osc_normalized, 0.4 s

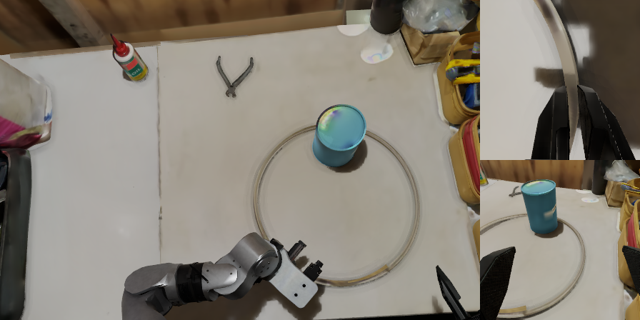R 169 -276 192, 90 37 -24, 38 -92 -1, 82. L 156 -22 24, -10 -35 -93, -75 64 -16, 7. Camera 152 -4 858, 25 10 -96, 1 -100 -10

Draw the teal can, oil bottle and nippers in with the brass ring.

[0.000, 0.000, 0.000, 0.000, 0.000, 0.000, -1.00, -0.002, 0.000, 0.001, 0.000, 0.000, 0.000, 1.00]
